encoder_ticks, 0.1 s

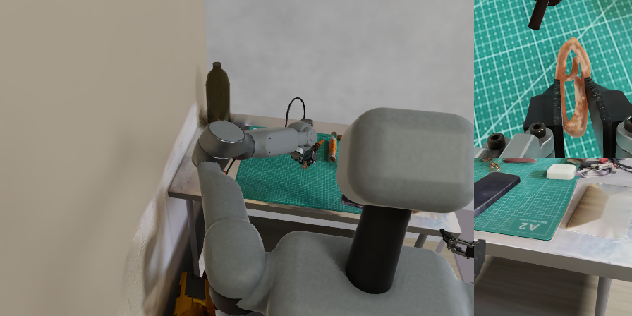R joints -101 63 73 132 42 -31 -27, 415 -332 124, 92 27 -30, 27 -96 -4, 100. L joints -33 -71 84 -60 -128 30 -26, 771 85 11, 56 -12 -82, -22 -98 0, 14. Camera -388 139 908, 78 14 -61, 19 -98 0
895,2765,2875,3550,2522,1690,1745,100,1677,1243,3008,1361,597,2389,1748,14

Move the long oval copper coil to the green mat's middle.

895,2765,2875,3550,2522,1690,1745,100,1676,1241,3013,1366,596,2389,1754,36
